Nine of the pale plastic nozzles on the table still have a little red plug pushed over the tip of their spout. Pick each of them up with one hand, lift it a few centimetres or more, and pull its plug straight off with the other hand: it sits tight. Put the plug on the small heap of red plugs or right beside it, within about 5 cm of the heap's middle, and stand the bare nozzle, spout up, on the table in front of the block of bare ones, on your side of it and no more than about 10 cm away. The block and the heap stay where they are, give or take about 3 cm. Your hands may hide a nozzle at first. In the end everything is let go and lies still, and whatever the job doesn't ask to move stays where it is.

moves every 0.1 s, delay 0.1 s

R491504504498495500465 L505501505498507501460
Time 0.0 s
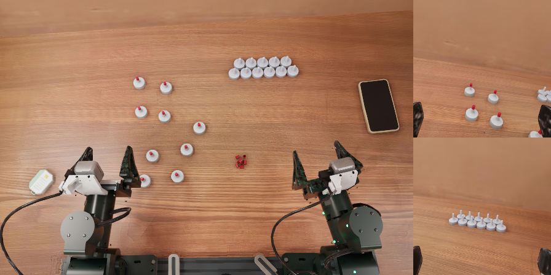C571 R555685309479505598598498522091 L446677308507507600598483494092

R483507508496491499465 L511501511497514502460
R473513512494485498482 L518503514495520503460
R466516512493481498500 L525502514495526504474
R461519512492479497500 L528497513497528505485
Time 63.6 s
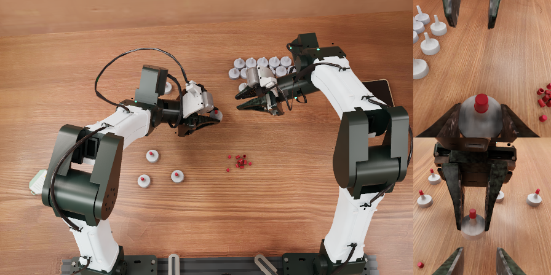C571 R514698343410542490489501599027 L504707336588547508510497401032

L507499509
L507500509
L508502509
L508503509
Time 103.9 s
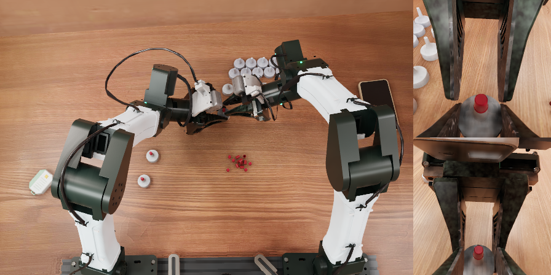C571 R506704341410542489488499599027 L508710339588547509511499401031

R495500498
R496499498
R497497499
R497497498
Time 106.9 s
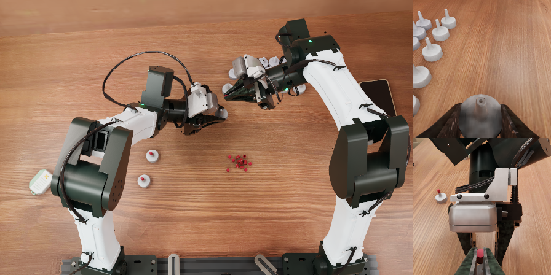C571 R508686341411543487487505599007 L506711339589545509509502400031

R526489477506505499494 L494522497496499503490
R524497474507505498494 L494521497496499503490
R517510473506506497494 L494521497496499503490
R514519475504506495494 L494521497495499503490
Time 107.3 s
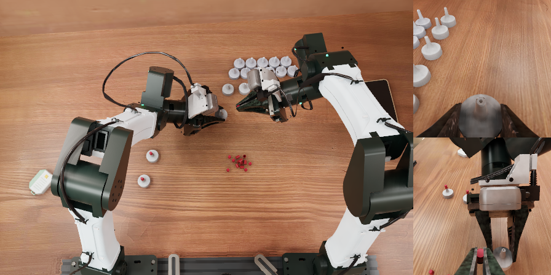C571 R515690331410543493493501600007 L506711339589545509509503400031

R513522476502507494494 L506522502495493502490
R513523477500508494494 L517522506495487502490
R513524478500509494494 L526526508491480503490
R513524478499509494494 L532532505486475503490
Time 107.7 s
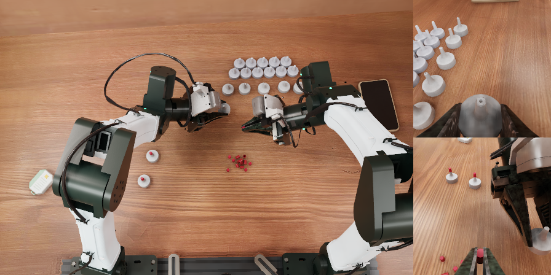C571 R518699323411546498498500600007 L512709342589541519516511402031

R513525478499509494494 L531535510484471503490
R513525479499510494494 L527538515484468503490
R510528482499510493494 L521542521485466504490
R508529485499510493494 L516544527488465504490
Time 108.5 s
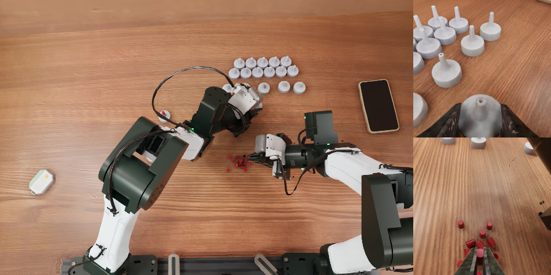C571 R522719313415552512512498599007 L531721352574546549554501416031

R496515500495503497514 L498522516497495502490
R498507500497503497511 L495520511497495503490
R500502502499502498508 L494519507497496503490
R500501502499502498500 L493520507497496503490
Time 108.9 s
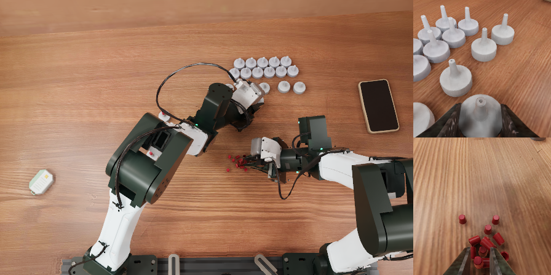C571 R521723312416553511514501599017 L532721354574546549555501417031

R500500503 L494519506497496503490
R500500503 L494520506497496503490
R500500503 L494519506497496503514
R500500503 L494519506497497503512
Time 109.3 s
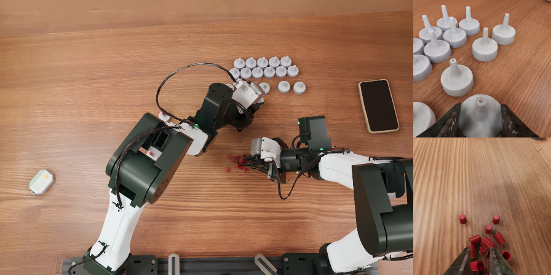C571 R521723312416553511514502599017 L532721354574546550556501417034

R500500503 L494519506497497503507
R500500503 L494519506497497503500
R499499502 L494519506497497503500
R499499502 L494519506497496503500
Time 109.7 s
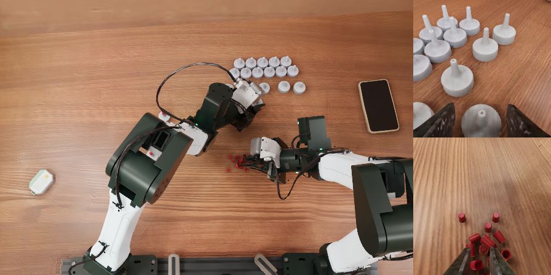C571 R521723312417554511515503599017 L532721354574546550556501417042

R499498502 L493519506497496503500
R500498502 L493519506497496503500
R500498502 L496504508500497501500
R500498502 L498490510502497500500
R500498502 L498485511503497499500
R500498502 L500470513506497497500
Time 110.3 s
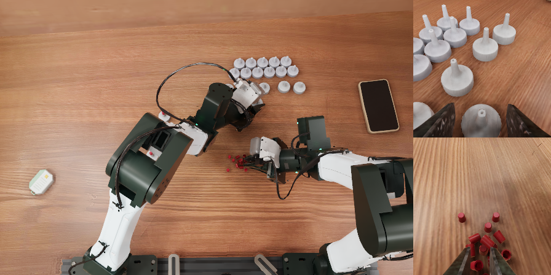C571 R521723312417555511515503599017 L532721354574546550556501417042

R500498502 L501456514508497496500
R500498502 L500458514508497496500
R500498502 L495457509506498497500
R500498502 L489460504502499499500
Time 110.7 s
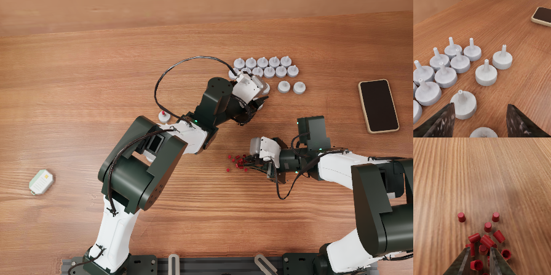C571 R521724312417555511515503599017 L533709356576539552556504417042

R500498502 L488468502
R500498502 L484467498501501500500
R500498502 L480473493499504501500
R500498502 L481482493499504502500
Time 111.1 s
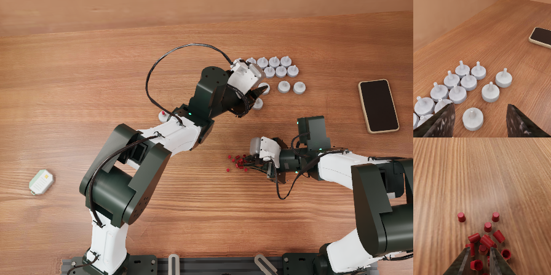C571 R521724312417555511515503599017 L529696355576538553556503417042

R499483506508500501500 L477485493500505501500
R499469511514500502500 L473492490499506502500
R499471510512500502500 L476500491498505502500
R499474502505500501500 L473500491499505502500
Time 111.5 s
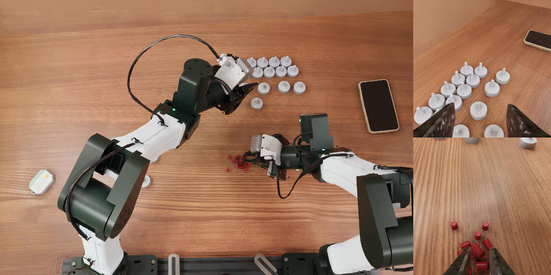C571 R521716315416552518516491598017 L521690354578538550553503415042

R499474497 L470501488498506502500
R485477499500501501500 L463502487498507502500
R470483504501502502500 L461499488499508501500
R462495502496503502539 L462499486499509501500
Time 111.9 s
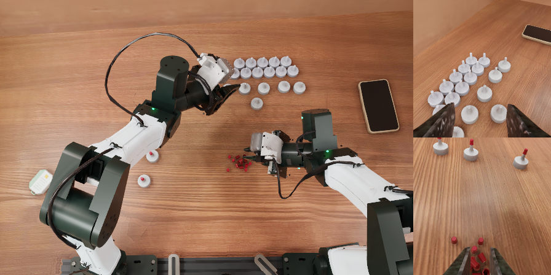C571 R514708316415549519514485598027 L508688352580540546549502413042

R462503498490505501539 L464499485499509501500
R464509497488506500520 L464498485500510501500
R464514498487507499500 L465498485501510501500
R464515500487507499500 L464498485501510501500
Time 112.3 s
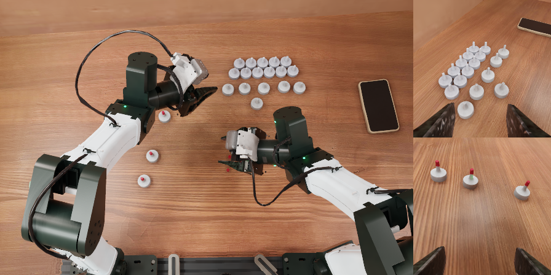C571 R500707315414547518514487598056 L495687349581542540545499410042

R464513502489507499500 L465497485502510500500
R463509506491507499500 L465494486503510500500
R462507507492508499500 L466490488504510499500
R461507508492508499500 L466485492506511499500
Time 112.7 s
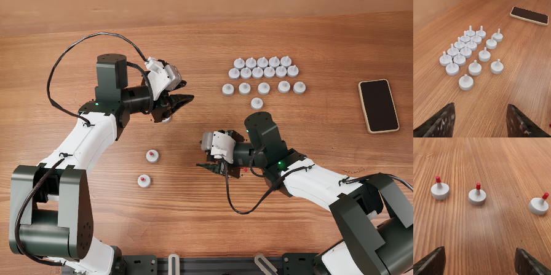C571 R488708314414547518516492598056 L483688344583545533540493409042

R461508507493507499500 L466481495509511499500
R461509508493507500500 L466482496511511499484
R461509508494507500500 L465487496511511499484
R465514508494507499500 L466492498510510500492
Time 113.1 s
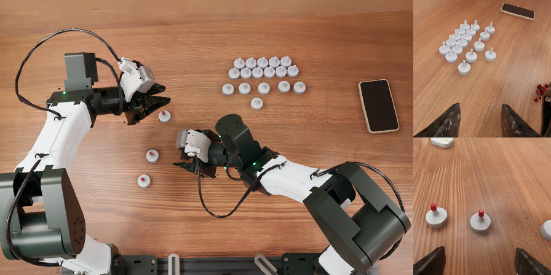C571 R474708315413547518518496598056 L471682340585544527534491406027

R471517508495506499500 L469497501510510500500
R481517508496506499500 L478499503510508500500
R488518507496505499500 L481502505510507500500
R491517507497504499500 L483505503507506499500
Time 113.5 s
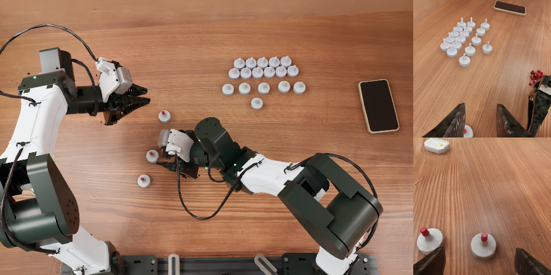C571 R467712316414547520522499598056 L462680338587544523528496404026

R492517506497503498500 L484507503505505498500
R493516505498502498500 L485508504505504498500
R495512504 L490506505504503498500
R497509503 L495507506504502498500
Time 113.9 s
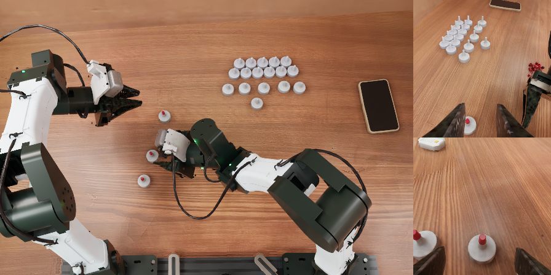C571 R465714316414547520522499597056 L458681338587544521524499403026

R498508503 L499510506
R497507503 L500512505
R497507503 L502515504498500497500
R498507503 L503516502496500496500
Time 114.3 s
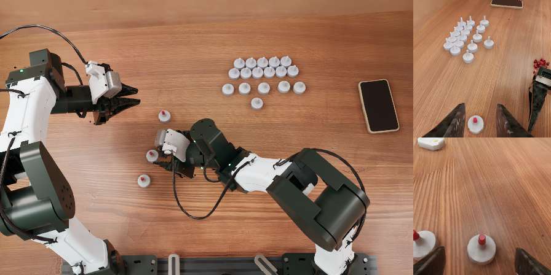C571 R465714316414547520522499597056 L458681339587544523524505403026

R498508502 L503515499494500496500
R498508502 L502514499493500496500
R498508502 L501514499494500496500
R498508502 L501513499494499496500
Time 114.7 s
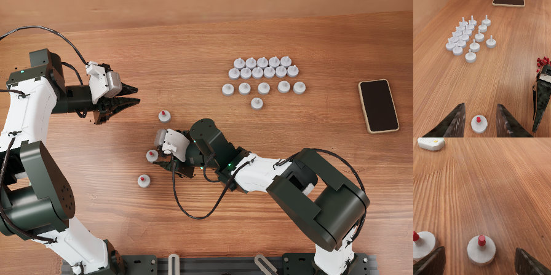C571 R465714316414547520522499597056 L458682339587544523524505403026

R498508502 L501513499494500496500
R499507502 L501512499494500496500
R499503502 L501512499494500496500
R499501502 L501511500495500496500
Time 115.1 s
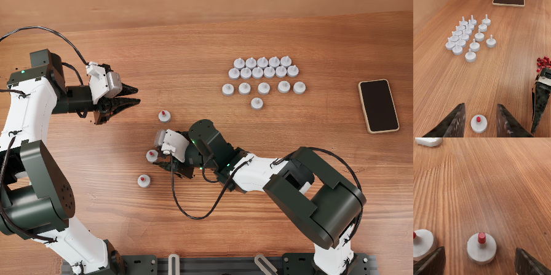C571 R465716317415548520523500597056 L458682339587544523524505403026

L501511500495500496500
L501511500495500496500
L501511500495500496500
L501511500495500496500
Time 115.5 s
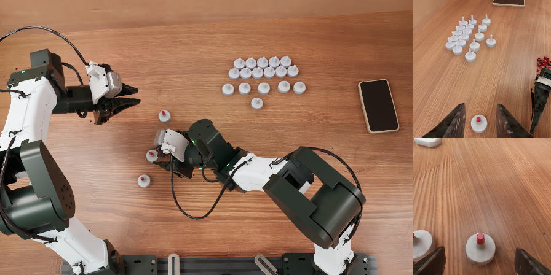C571 R465716317415548521524500597056 L458683339587544523524504403026

L501509499496500497500
L501504499498500498500
L501501499
L501501499
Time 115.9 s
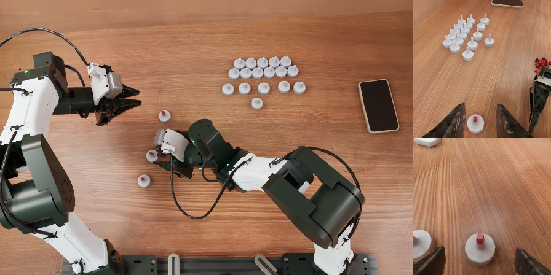C571 R465716317415548521524500597056 L458685340588543522524501403026

L501502499
L501502499
L501502499
L500502499
L500502499
L500502499
L501502499
L501502499
R496510501 L500502499
R491520502 L500502499
R488530501 L500502499
R488533499 L501502499
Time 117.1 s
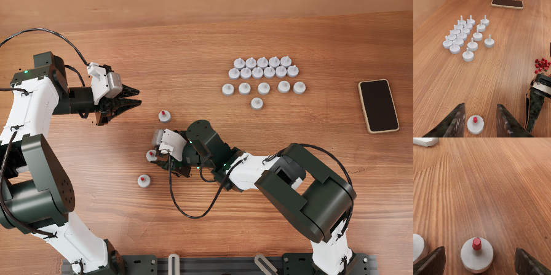C571 R462721318414547521523499597056 L458685340588542522524501403026

R490526500 L501502499
R492521501 L500502499
R495511501499501500465 L500502499
R499509499499501499465 L500502499
